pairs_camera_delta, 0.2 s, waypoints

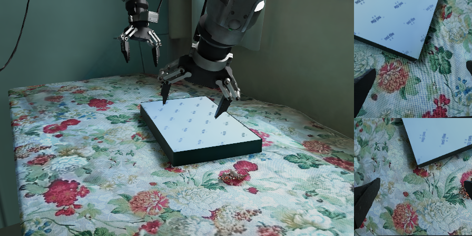R 24 -13 652, -23 66 72, 97 25 8, 99. L -102 -154 1018, 10 99 -11, -72 -1 -70, 100. Camera 367, 0 -93 -37

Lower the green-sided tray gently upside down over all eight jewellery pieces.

done
